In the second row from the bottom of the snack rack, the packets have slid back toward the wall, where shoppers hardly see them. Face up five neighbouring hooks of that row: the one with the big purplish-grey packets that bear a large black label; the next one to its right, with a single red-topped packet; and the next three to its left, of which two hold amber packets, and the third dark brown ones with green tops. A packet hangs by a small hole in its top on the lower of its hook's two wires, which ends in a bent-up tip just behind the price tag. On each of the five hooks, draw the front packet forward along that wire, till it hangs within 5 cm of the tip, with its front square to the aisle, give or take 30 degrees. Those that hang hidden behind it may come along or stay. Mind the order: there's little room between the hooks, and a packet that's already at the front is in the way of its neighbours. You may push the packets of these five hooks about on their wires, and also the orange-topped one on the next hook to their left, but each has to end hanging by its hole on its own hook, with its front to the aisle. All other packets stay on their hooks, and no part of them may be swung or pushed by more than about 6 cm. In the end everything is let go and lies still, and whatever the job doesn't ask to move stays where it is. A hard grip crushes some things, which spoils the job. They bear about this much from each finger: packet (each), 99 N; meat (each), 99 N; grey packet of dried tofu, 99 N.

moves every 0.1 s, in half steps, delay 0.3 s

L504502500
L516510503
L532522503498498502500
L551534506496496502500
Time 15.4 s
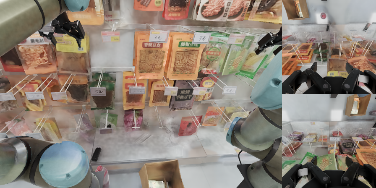C534 R643554423496589545400500491088 L429552404495588547400499492088

L565540504498494504500
L577546505500496504500
L585550503503496506500
L593550502506496505500
L596548500510496505500
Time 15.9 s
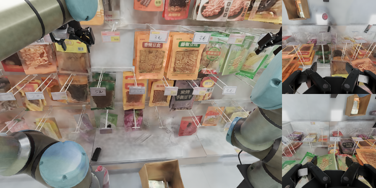C534 R643554423496589545400500491088 L438558405493588546401497489088

L600544499514498505500
L602540497516500503500
L602536493520502500500
L598530492522504496500
L591526488522504494500
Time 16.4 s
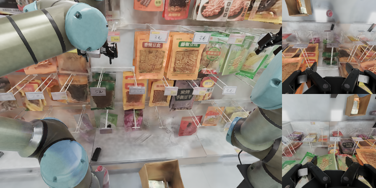C534 R643554423496589545400500491088 L460568406488585552401494487088

L583520489521504492500
L571514488517504492500
L553510489513504493500
L532506493508504495500
L514504497
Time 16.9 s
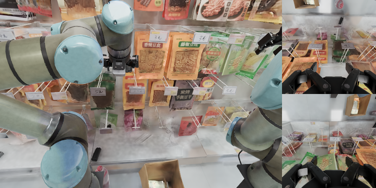C534 R643554423496589545400500491088 L481575403492575566401500489088

hold
hold
hold
hold
L502502502502498502500
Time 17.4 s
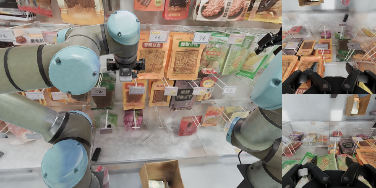C534 R643554423496589545400500491088 L487576402496572569400503491088

L513508509504496504500
L526516518509492507500
L542526526515488511500
L557532531521486512500
L569540534527486514500
L581546533533488513500
L593554530539492513500
